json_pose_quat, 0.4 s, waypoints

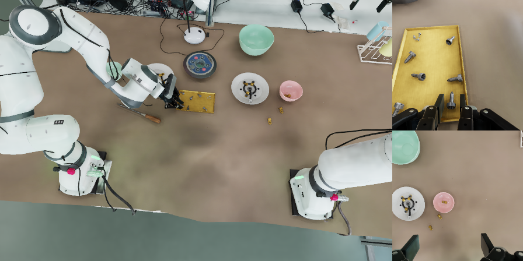R 521 -539 510, -2 0 -100, -3 -100 0, 88. L 357 114 19, -7 -64 -77, -100 9 1, 26. Camera -230 -12 1044, 40 3 -92, 9 -100 1
{"right": {"position": [0.521, -0.539, 0.510], "rotation": [0.002, -1.000, 0.016, 0.012], "gripper": 0.088}, "left": {"position": [0.357, 0.114, 0.019], "rotation": [0.255, 0.633, -0.694, 0.228], "gripper": 0.026}}

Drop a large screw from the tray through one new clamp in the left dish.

{"left": {"position": [0.356, 0.115, 0.018], "rotation": [0.252, 0.632, -0.696, 0.229], "gripper": 0.000}}
